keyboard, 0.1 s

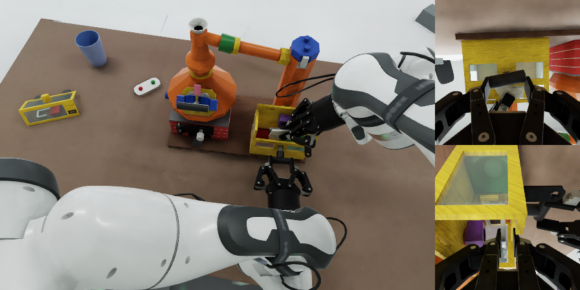R 182 633 362, -56 83 7, -13 -1 -99, 18. L 174 675 301, 10 26 96, -99 -4 12, 54. Camera 763, 1 89 46, 100 -1 0

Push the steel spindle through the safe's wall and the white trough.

R> x1 L> x40
